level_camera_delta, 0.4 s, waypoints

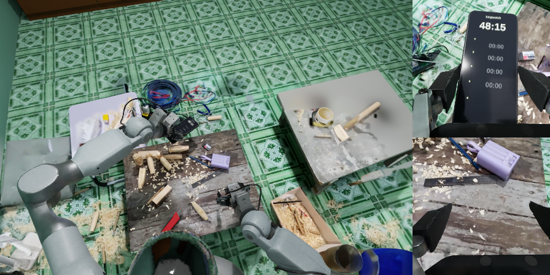R 109 1083 355, -22 70 68, 92 -8 38, 92. L -105 1048 619, 44 77 46, 71 1 -70, 71. Camera 1183, 1 88 48, 100 -1 0

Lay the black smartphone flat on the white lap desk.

R441522432465479484500 L340489503501466498459
